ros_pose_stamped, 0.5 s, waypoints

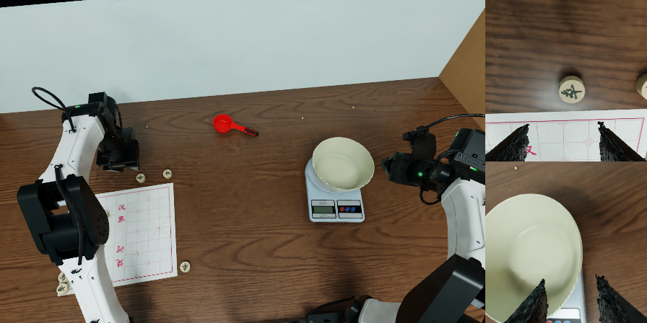R 338 -399 178, 67 12 -74, -13 -95 -27, 32. L 460 283 84, 6 0 -100, 1 -100 1, 39. Camera 23 -15 813, 50 -3 -87, -10 -99 -2
right_pose: {position: {x: 0.3381, y: -0.3987, z: 0.1776}, orientation: {x: -0.925, y: 0.109, z: -0.348, w: 0.106}}
right_gripper: {position: 0.0321}
left_pose: {position: {x: 0.4604, y: 0.2825, z: 0.0841}, orientation: {x: 1.000, y: 0.005, z: 0.028, w: 0.002}}
left_gripper: {position: 0.0388}

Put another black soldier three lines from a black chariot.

right_pose: {position: {x: 0.3382, y: -0.3988, z: 0.1779}, orientation: {x: -0.925, y: 0.109, z: -0.349, w: 0.106}}
right_gripper: {position: 0.0324}
left_pose: {position: {x: 0.4589, y: 0.2803, z: 0.0706}, orientation: {x: 1.000, y: 0.007, z: 0.013, w: -0.002}}
left_gripper: {position: 0.0396}
